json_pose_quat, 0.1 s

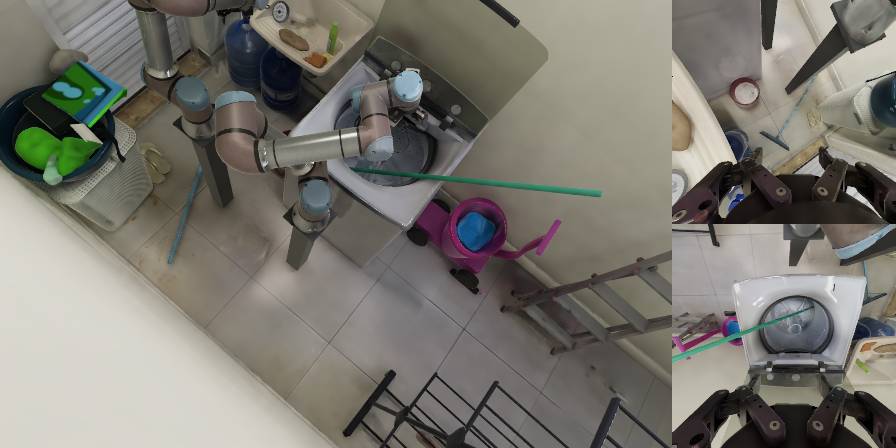R 369 -360 1307, 48 -2 -88, 0 100 -2, 87. L 413 501 982, -20 7 -98, -86 47 21, 87. Camera -504 -521 2448, 33 7 -94, 63 -76 16
{"right": {"position": [0.369, -0.360, 1.307], "rotation": [0.245, -0.002, 0.969, -0.009], "gripper": 0.087}, "left": {"position": [0.413, 0.501, 0.982], "rotation": [0.069, 0.511, -0.853, -0.080], "gripper": 0.087}}

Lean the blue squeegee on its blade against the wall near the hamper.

{"left": {"position": [0.360, 0.545, 0.871], "rotation": [0.166, 0.645, -0.735, -0.124]}}
